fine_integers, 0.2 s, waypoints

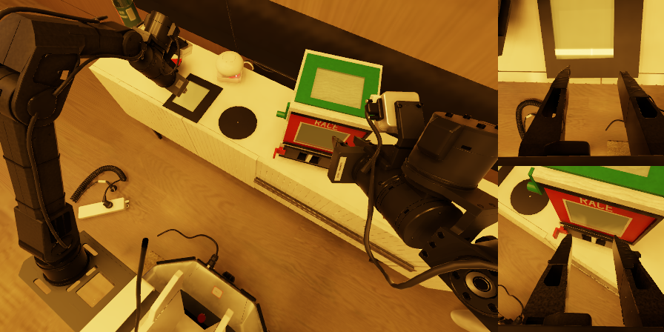R 427 -73 574, 64 48 -60, 56 -83 -6, 31. L 464 395 386, 38 13 -92, -2 -99 -15, 37. Camera 183 -33 919, 32 21 -92, 54 -84 0
42683,-7303,57421,-24589,-7110,-12016,3086,46362,39480,38551,-29432,753,-5793,3681

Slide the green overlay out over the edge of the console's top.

44987,-4266,56830,-24389,-7314,-12425,3027,49634,40066,37257,-29470,427,-6341,3597
